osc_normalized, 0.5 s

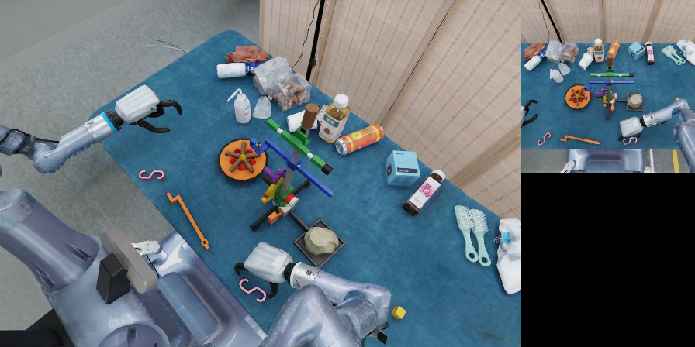R 244 -136 33, -53 -12 -84, -23 97 0, 88, tips -13 80 136, -21 152 144, -24 79 88, -41 80 80, -57 82 66. L 356 329 170, 47 -46 -75, 84 -2 54, 54, tips 2 92 128, 19 135 151, 19 78 80, 37 82 73, 54 83 64. Camera 181 -221 850, 32 34 -89, 73 -68 0

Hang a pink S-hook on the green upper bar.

[-0.026, -0.019, -0.051, 0.000, 0.000, 0.000, -1.00, 0.000, 0.000, 0.000, 0.000, 0.000, 0.000, 0.000, 0.000, 0.000, 0.000, 0.000, 0.000, 0.000, 0.000, 0.000, 0.000, 0.000, 0.000, 0.000, 0.000, 0.000, -0.28, 0.000, 0.000, 0.000, 0.000, 0.000, 0.000, 0.000, 0.000, 0.000, 0.000, 0.000, 0.000, 0.000, 0.000, 0.000]
